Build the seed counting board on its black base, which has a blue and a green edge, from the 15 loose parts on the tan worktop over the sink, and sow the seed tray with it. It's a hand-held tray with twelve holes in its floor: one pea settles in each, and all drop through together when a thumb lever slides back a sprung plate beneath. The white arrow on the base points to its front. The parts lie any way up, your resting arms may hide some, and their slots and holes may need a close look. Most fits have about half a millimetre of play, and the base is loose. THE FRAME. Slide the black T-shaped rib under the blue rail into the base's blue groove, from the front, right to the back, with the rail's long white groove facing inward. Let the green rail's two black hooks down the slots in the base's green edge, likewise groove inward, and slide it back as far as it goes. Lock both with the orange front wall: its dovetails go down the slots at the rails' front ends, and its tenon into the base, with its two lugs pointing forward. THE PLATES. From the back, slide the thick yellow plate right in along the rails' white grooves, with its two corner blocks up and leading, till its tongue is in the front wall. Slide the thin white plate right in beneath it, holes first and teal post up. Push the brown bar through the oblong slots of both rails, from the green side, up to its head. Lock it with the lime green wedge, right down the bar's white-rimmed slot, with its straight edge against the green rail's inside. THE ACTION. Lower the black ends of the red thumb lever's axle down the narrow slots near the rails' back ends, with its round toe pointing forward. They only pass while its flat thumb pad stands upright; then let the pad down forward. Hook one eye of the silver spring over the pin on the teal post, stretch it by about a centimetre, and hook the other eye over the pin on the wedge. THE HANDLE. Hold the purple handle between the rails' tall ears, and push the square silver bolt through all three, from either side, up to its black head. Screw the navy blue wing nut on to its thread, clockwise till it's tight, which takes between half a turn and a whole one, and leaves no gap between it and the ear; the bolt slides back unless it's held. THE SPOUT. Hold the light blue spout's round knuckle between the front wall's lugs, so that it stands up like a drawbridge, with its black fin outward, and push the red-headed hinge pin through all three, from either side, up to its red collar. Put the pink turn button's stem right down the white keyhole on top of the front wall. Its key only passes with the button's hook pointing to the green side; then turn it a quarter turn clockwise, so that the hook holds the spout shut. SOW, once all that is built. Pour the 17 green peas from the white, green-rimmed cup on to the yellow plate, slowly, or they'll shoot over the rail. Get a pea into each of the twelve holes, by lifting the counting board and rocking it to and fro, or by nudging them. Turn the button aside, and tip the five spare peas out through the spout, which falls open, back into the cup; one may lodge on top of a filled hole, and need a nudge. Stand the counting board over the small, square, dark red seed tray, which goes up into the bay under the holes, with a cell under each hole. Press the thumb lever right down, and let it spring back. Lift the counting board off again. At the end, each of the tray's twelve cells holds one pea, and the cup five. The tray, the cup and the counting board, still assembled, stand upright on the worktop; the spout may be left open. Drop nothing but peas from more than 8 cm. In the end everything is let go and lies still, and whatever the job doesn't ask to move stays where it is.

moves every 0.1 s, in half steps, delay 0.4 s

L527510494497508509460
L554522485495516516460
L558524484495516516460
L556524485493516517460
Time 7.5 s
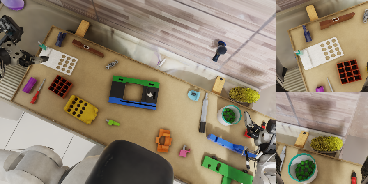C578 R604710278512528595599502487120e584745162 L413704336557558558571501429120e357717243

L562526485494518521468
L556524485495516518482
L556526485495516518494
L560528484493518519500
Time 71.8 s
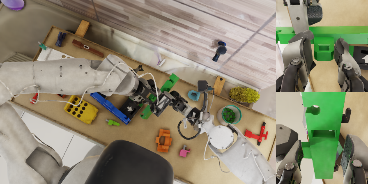C578 R525729296429524567538592507058e599668197 L515723291556582489440531427029e404650285

R561480473501494475500 L493500504497486503490
R566482471501492468500 L485500507493474504490
R551484482502494479500e500502458 L485498505495480504490
R551484482501494477500e499504463 L483498505495478504490
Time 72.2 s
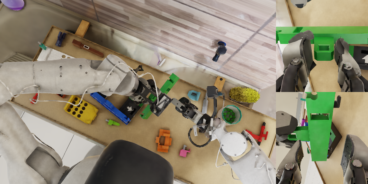C578 R533728289430532564546588507058e600667186 L515723291556582489440531427029e403649285

R559486474499490469500 L481498508493472504490
R546484486500494479500 L487500504497482503490
R548486485500494479500 L487500504497480503490
R559490474499490469500 L481500506494470506490
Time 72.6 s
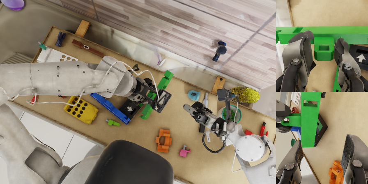C578 R544725283433545559561578510058e599666176 L512722292555583494451526417029e402648283

R545488484501494477500 L487498504495480504490
R543486483499494477500 L487498504495480504490
R556490472497490470500 L481502508493470504490
R544486486500494479500e496498487 L487500504497482503490
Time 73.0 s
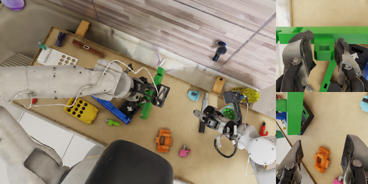C578 R554723279439558554574566514058e598664171 L509723294553585501467521408029e400646281

R543488485499494477500e496500487 L486500502495480504490
R557488474499488469500 L481500508494470506490
R540486486500492479500 L487500504497482505490
R541488485500494479500 L487502504497480503490e496502499
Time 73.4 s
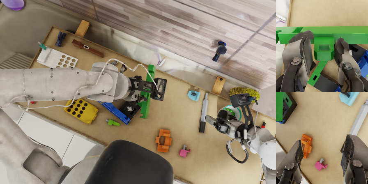C578 R564721274447569550584551518058e596661167 L506722295550587507483517403029e400644279

R557490474499490469500 L481504506493470504490e496502499
R541490485500494479500 L488502502494482502490
R541488483499494477500 L489500504495482504490
R559490474496490468500 L481502508493470504490
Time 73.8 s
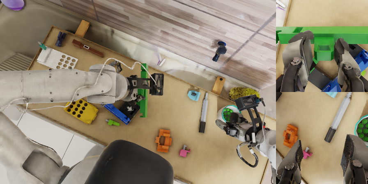C578 R573719270457578546590536524058e594660165 L503722297545588512500513401029e399643277

R540488486500494479500 L489500505497480503490
R539490484500494479500 L489502504495480504490
R553490475497490470500 L483504505494472506490
R539490484498494480500 L487502506497482503490
